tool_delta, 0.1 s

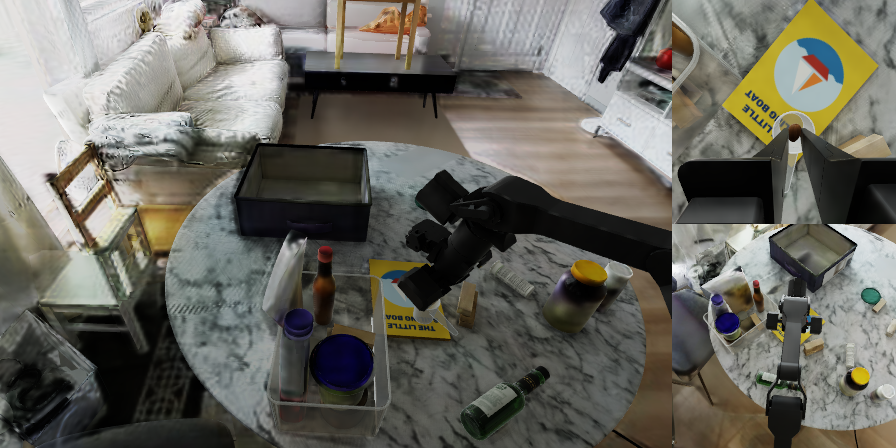R 193 521 473, -18 96 21, 76 0 65, 9. Camera 608, 3 62 78, 100 -4 0

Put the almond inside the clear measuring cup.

R498501504500500501491
